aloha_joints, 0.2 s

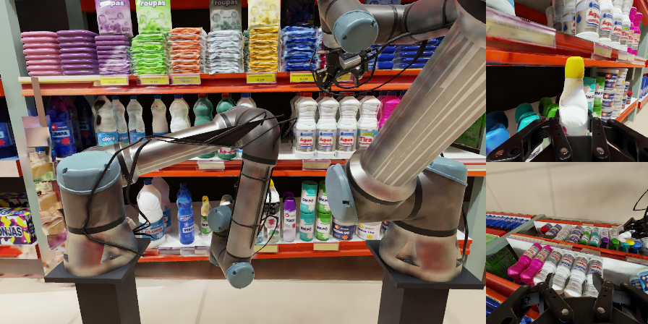R joints 100 -130 130 -127 -114 -2, 336 -265 860, 62 -30 -73, 5 94 -34, 76. L joints 25 -13 116 -273 -62 175, 477 -63 432, 79 -59 -16, -60 -80 1, 48. Camera -553 -1 866, 97 5 -25, 4 -100 -2
[0.435, -0.220, 2.021, -4.761, -1.078, 3.046, 0.55, 1.747, -2.277, 2.266, -2.220, -1.986, -0.042, 0.87]

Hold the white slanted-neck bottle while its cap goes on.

[0.457, -0.049, 2.039, -4.941, -0.899, 3.010, 0.11, 1.747, -2.277, 2.266, -2.221, -1.986, -0.042, 0.87]
